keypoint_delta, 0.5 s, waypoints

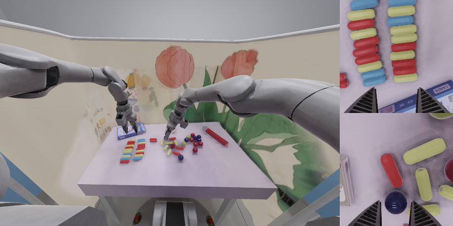R -26 543 618, -35 93 13, -13 9 -99, 43. L -264 475 583, 0 99 15, -100 0 1, 60. Base. Camera 579, 0 48 88, 100 -1 0

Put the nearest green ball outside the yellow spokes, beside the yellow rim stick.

R511461489516501508490497514 L500500500500500500500500500 B500500500
